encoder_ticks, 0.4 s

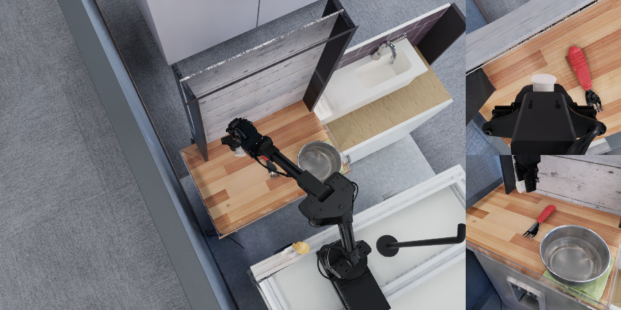R joints 15 26 0 -1 60 43, 374 101 69, 2 0 -100, -47 -88 -1, 25. Camera 120 247 1066, 23 -11 -97, -44 -90 0
2220,2343,2043,2037,2736,2541,25

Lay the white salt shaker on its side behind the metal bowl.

2107,2314,2081,2042,2733,2440,0
